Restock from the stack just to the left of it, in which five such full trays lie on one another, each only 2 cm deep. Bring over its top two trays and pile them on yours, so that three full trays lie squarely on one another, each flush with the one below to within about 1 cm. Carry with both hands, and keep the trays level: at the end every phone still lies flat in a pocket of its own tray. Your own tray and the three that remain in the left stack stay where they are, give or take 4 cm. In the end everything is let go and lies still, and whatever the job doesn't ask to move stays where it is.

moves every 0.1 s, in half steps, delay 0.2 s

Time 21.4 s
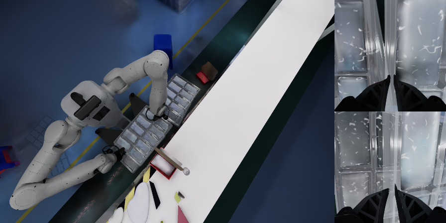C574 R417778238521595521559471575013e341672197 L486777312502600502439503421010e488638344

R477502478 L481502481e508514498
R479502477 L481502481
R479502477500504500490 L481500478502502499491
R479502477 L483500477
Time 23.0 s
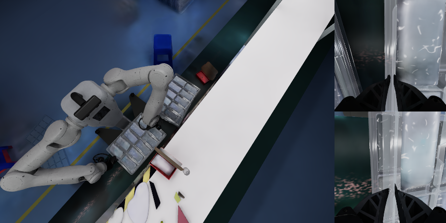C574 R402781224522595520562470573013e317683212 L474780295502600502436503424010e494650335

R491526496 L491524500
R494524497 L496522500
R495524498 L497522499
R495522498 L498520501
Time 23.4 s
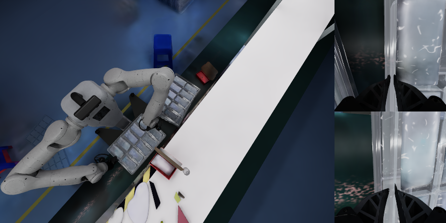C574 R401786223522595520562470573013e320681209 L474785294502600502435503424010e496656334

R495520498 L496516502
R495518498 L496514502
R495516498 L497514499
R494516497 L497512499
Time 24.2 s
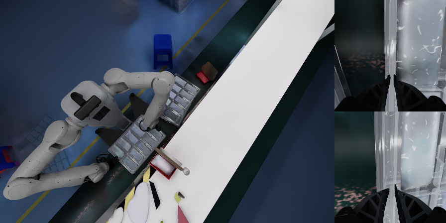C574 R401792223522595520562470573013e326678205 L473792294502600502435503424010e496660330

R495510498 L498508501
R495510498 L498506501
R495510498 L498506501
R495508498 L498506501
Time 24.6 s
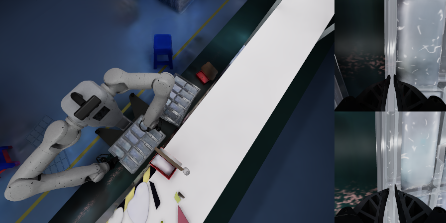C574 R401794223522595520562471573013e327678204 L473793294502600502435503424010e496662330

R495508498 L498506501
R497508499 L500504500500502500491
R497508499 L500504500
R495510498 L496506502
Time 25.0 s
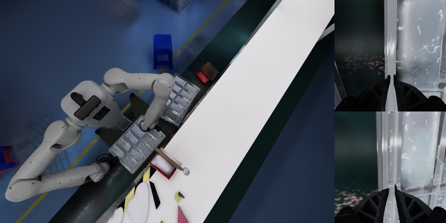C574 R401795223522596520562471573013e328678203 L473794293502600502435503424010e496663329

R495510498 L496506505
R496508497 L497506504e497498486
R496508497 L498506501e497498486
R497508499 L499504503
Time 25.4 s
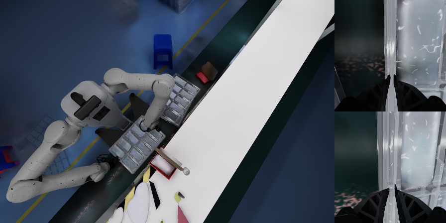C574 R400796223522596520562471573013e330678202 L473795293502600502435503424010e496663328

R497506499 L497502504
R496504500 L497502504
R496504500 L497502504
R497504499 L497500504
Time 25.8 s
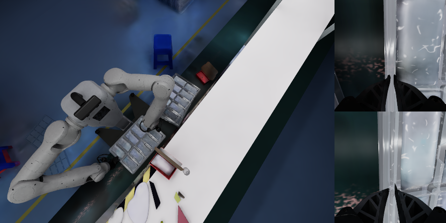C574 R401797222522596520562471573013e331677202 L473796293502600502435503424010e496663327

R497502499
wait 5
R497500499 L498500501
R496502500 L498502501
R494502501 L496502502
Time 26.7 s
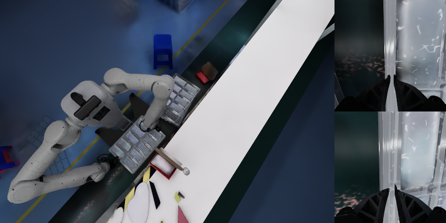C574 R400797223521596520562471573013e331677202 L472796293502600502435503424010e496663327

R496500500
R497502499 L500502500
R501504497 L502504499
R501506497 L502506499
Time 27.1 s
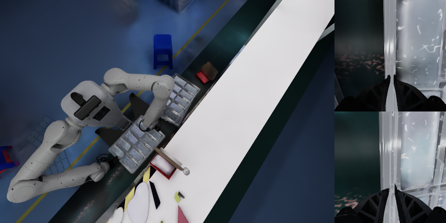C574 R399797223521596520562471573013e330678202 L471796294501600502435502424010e496663327

R501506497 L504508498
R501504497 L504506498
R501502497500500500514 L504504498502500499517
R501502497500500500514 L502502499502500499517e496496488
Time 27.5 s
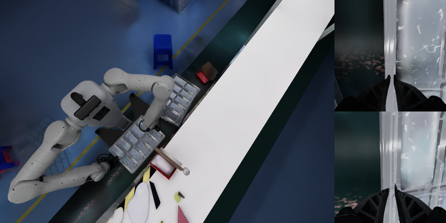C574 R399798223521596520562471573013e331678202 L471797294502600502435503424010e496664326

R502502499500500500511 L501500497500500500512
R503498505 L496500493
R503498505 L496500493
R502498504 L494500494
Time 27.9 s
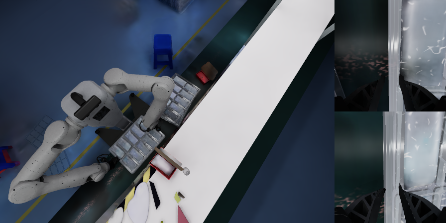C574 R399799222521596520562472573026e331678201 L473797295503600504435505424026e496664325

L495500496
hold
hold
hold
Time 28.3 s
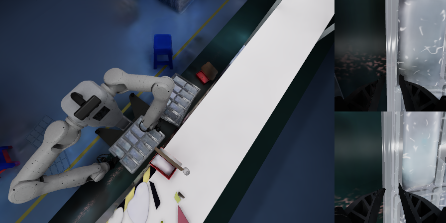C574 R399799222521596520562471573026e331678202 L472797294502600503435504424026e496664325

hold
R503488501 L501488502
R503476501501500497500 L503476501
R504470500 L505470502501500497500
R504470500 L505470502
R504476500 L503476501
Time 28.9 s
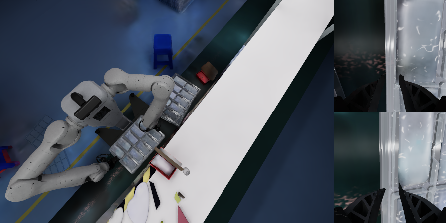C574 R399796223522595521562470573026e327678204 L472795294502600503435504424026e496662326

R508480507 L508478507501500497500
R511480512 L512478514
R514478513 L514476517499498498500e503486539
R511480512 L515478515e503490544
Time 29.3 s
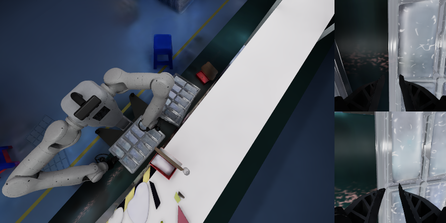C574 R400791224522595521562470573026e322680207 L473790295503600504435505424026e495658328

R512482514 L513480516499498498500
R513482516 L516478517498500496500
R515480515 L517478518
R516480517502500499500 L517478518
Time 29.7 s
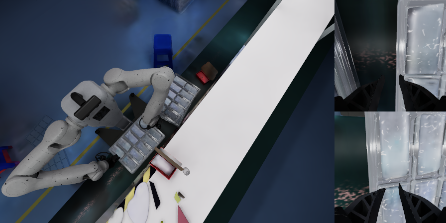C574 R402787227522595521562470572026e322680207 L475786298505600503435505424026e495655335

R516480517 L516480517498500496500e497488545
R515480515 L516480517e497490545
R515480515 L512480518497498499500
R516484517 L517482518
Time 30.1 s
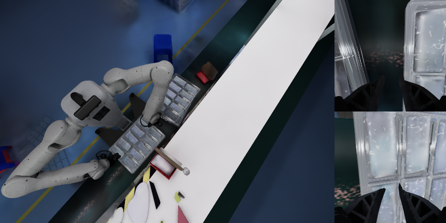C574 R406783230523595522562469572026e323679206 L478782302506600502435506424026e495652342

R517486518 L518484520498498496500
R515488519 L519484519
R515488519 L518484520496500497500
R512490518500498500500 L517486518
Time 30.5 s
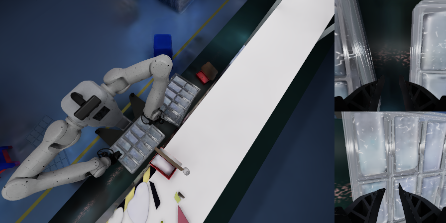C574 R409779234523595522562469572026e326677204 L481778305508600501436506423026e493649349

R513494520 L516490521
R514496522 L519494522498498496500
R514498522 L520496524
R514498522 L517496523
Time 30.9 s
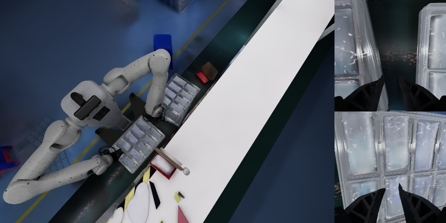C574 R413777238523595522562468572026e332675201 L484776310509600499436505423026e491647356

R515498524 L520494521498500496500
R509500518 L517496516
R509500518499498503500 L514496517
R513500520 L516498521497500499500
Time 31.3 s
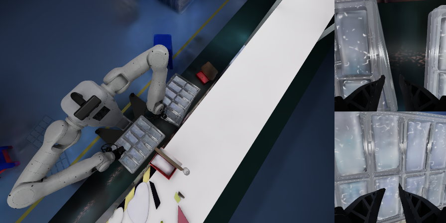C574 R416776242523595522561468572026e340673198 L488776314511599498436506423026e489646361

R517500523 L520498524
R515502524 L520498524498498496500
R515502524 L521498523
R515502524 L520498524
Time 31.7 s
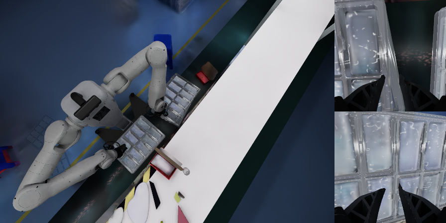C574 R420776246523595521561469573026e348671195 L491775318512599497436505423026e487645365

R514502522500498500500 L522498524499498498500
R516502521 L521498523
R516502521 L520498524498500496500
R516502521 L520498524
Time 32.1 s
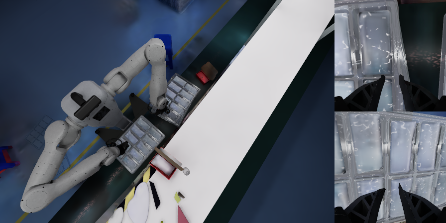C574 R423776251523595522561469573026e356671194 L494775323513599496437505423026e485643368

R516502521 L520498524
R516502521 L522498524499498498500
R518502520 L522498524
R516502521 L522496524
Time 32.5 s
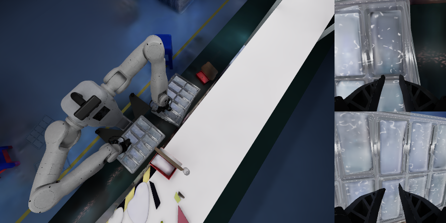C574 R427776255523595522561469573026e364671193 L498775327514599495437505423026e483641370

R516500521501498502500 L520496525499500498500
R516502521 L520498525
R519502519 L520498525
R518502520 L522498524501498497500
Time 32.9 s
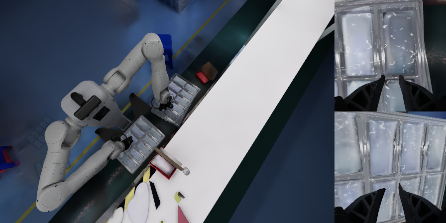C574 R431776260523595522560468573026e371672193 L501775332514599494437504422026e481639372

R518502520 L520498525
R516502521 L520498525
R516502521 L523498526499500498500
R517502523 L521498527
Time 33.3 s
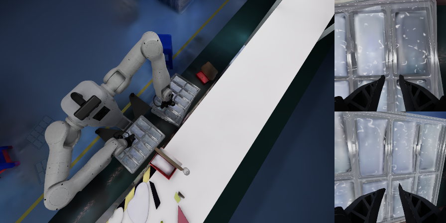C574 R435776264522595522560468573026e378673194 L505775337515599494438505422026e480638372

R519500522 L520498525
R518500520498498501500 L520498524
R518502520 L520498525
R516502521 L521498527
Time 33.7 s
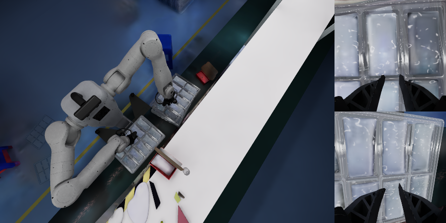C574 R438775269522595522560469574026e385674196 L509775341516599493438504422026e479637372

R516502521 L521498527
R519502522 L519498526
R519502522 L519498526499498498500
R519502522 L519500526
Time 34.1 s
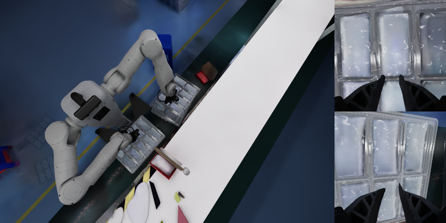C574 R442775273522595522559469574026e391675198 L513774346516599493438504422026e479637372

R518502520 L520500525
R516502521 L520500524
R516500521 L519500526
R517500523 L517500527503500501500
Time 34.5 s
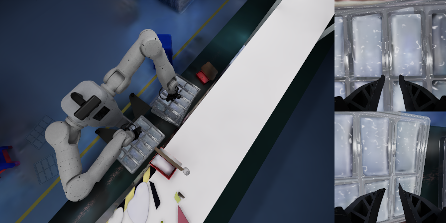C574 R446775278522595522559469574026e397677201 L517774351516598492438504421026e478637373

R519502522 L517500527
R519502522 L517500527
R518502520 L515500528501498502500
R518502520 L515502528
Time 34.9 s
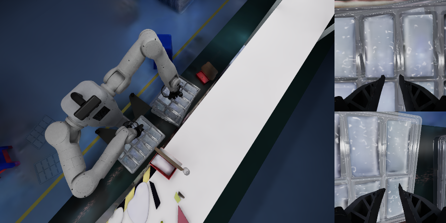C574 R450775282522595522559469574026e402678204 L521774355516598493438505422026e479637373

R519502522500498500500 L517502527
R519500522 L515502528
R516500521 L515502528504498503500
R516502521 L515502528
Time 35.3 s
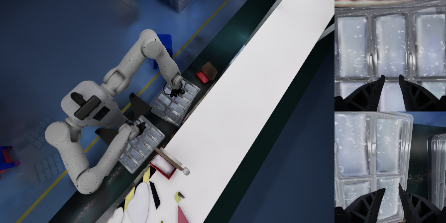C574 R454775287522595522558469575026e407680207 L524774360516598493439504421026e479638373

R517502523 L517500523
R519502522 L516500525
R519502522 L515502528504500503500
R519502522 L515502528
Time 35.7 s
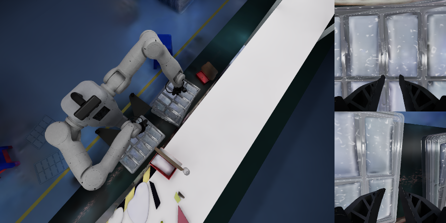C574 R458775291522595522558469575026e411681210 L528773365515599494439505421026e480639373

R517500523 L518500525
R516500521 L516500525501500502500
R516502521 L515502528502498504500
R519502522 L515502528
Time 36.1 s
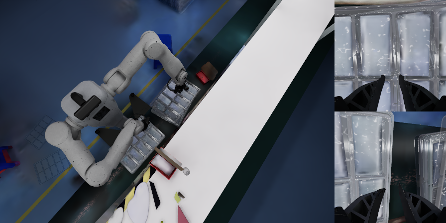C574 R462775296522595522558469575026e415682214 L531773369514599495439505421026e481640373

R519502522 L516502525504500503500
R519502522 L516502525
R517502523 L518502525
R517500523 L516502525502498504500
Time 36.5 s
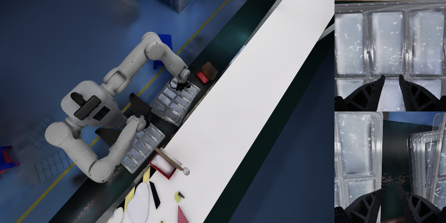C574 R465775300522595522558469575026e419683218 L535773375512599497439505421026e482642374

R517500523501498502500 L514500526
R516502521 L516500525
R518502520 L516502525504500503500
R517500523e519496526 L516502525
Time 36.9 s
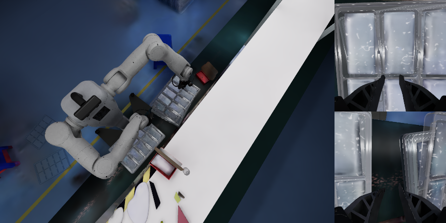C574 R469774305522595523558468575026e422684222 L538773379511599497440504420026e483645374

R517500523e519496526 L516502525
R519502519 L515502528502498504500
R518502520 L517502527
R517502523 L517502527504500503500
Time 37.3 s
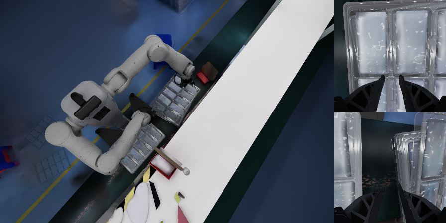C574 R473774309522595523558468575026e426684227 L542773384509600499440504420026e484648374

R517500523 L514502526
R516500521 L515502524504500503500
R509502513 L507502517
R508502511 L506502515
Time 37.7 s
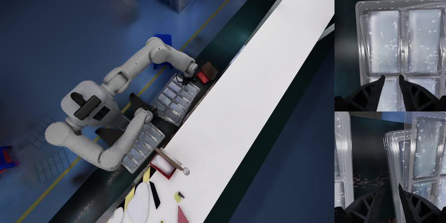C574 R477774314522595523558468575026e428685232 L546773389508600500440505420026e486651374

R510502515 L509502518502498504500
R511502517 L511502521
R509502513 L509502520
R508500511 L505502518
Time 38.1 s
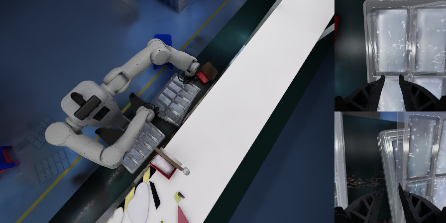C574 R479774316522595523558468575026e430685235 L548773391506600501440505420026e487654374

R507500512498498501500 L508502514503500501500
R507502512e502516512 L508502514
R507502510e500520509 L505502513
R506502511 L504502512502500504500
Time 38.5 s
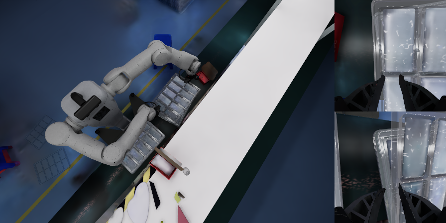C574 R481774319522595522557469576026e431686238 L550773394506600502440505420026e488656374

R505500509 L503500510
R504502507 L504502512
R504502507 L503502510
R502502508 L503502510
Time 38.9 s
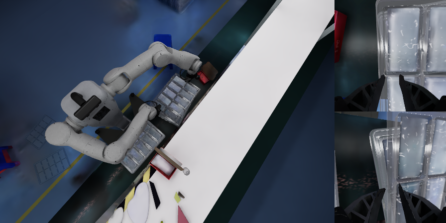C574 R483774320522595523557469576026e431688239 L551773396504600503440505420026e489658374

R501502506 L503500510
R503502505e497516504 L500500509
R502500504e496518502 L501502506
R501500506 L501502506501498502500
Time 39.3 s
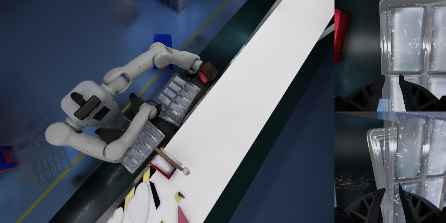C574 R484774321522595522557469576026e431688241 L552773397504600503440505420026e489660374

R502502504 L502502508
R502502504 L502500508
R503502505 L500500509
R503502505 L502500508
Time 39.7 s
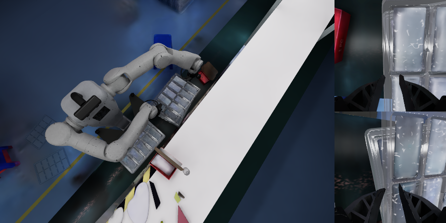C574 R484774322522595523557469576026e431690241 L553773398504600503440505420026e489661374

R502502504e497516504 L502502508
R502502504e496518502 L501502506503500501500
R501502506 L501502506
L501500506
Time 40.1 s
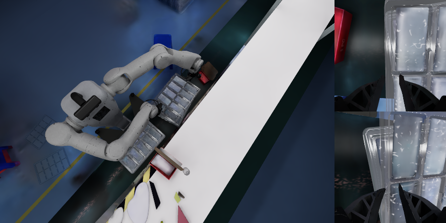C574 R485774323522595522557469576026e431691242 L553773399504600503440505420026e490662374

L500500504
hold
hold
hold
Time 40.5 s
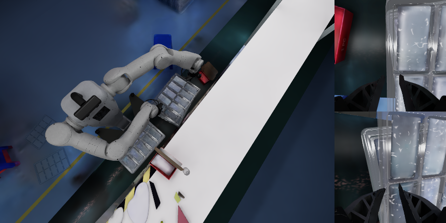C574 R485774324522595523557469576026e431693243 L553773399503600504440505420026e490663373

R501512502 L499512503
R502524504 L500524504
R501530502 L498530505
R501530502 L497530506
R501526502 L497528506
R501524502 L498524508
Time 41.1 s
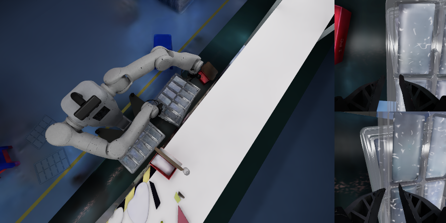C574 R486778324521595522557469576026e431695244 L554777400503600504440505420026e491666373

R501518502e493524504 L498518505
R500516500e492526502 L497516504
R496516502 L499516503
R499516498 L499518503
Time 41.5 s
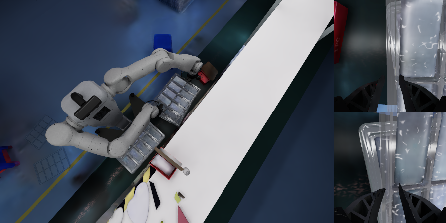C574 R486782324522595522557469577026e430698245 L554781400503600504440505420026e491670373

R501514497 L498516501
R502514499 L498512501
R500514500 L500510500
R498512501e494518501 L500510500
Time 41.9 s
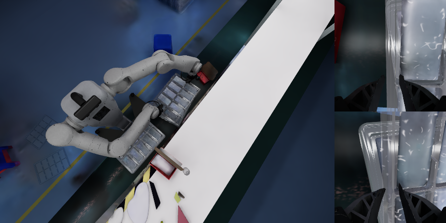C574 R486785324521595522557469576026e430700246 L553784401503600504440505420026e492672372

R498508501e491520500 L500508500
R498508501 L502508499
R499506498501500502474 L502504499500500500475e498508508
R501502497500500500474 L500502500500500500475e496504509
